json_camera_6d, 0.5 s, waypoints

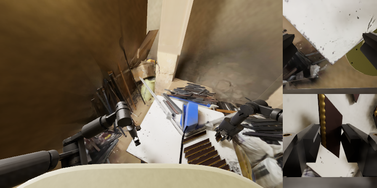R 609 336 715, 11 75 65, -52 -52 68, 27. L -39 317 656, 16 75 64, 40 55 -74, 78. Base. Camera 840, 1 -80 -60
{"right": {"position": [0.609, 0.336, 0.715], "rotation": [-0.846, 0.416, -0.333, -0.521, -0.516, 0.680], "gripper": 0.027}, "left": {"position": [-0.039, 0.317, 0.656], "rotation": [0.905, -0.370, 0.212, 0.397, 0.547, -0.737], "gripper": 0.078}, "base": [0.000, 0.000, 0.000]}

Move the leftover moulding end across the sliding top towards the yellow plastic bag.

{"right": {"position": [0.679, 0.318, 0.757], "rotation": [-0.823, 0.440, -0.360, -0.558, -0.503, 0.660], "gripper": 0.017}, "left": {"position": [-0.039, 0.317, 0.656], "rotation": [0.904, -0.370, 0.212, 0.397, 0.547, -0.737], "gripper": 0.078}, "base": [0.000, 0.000, 0.000]}
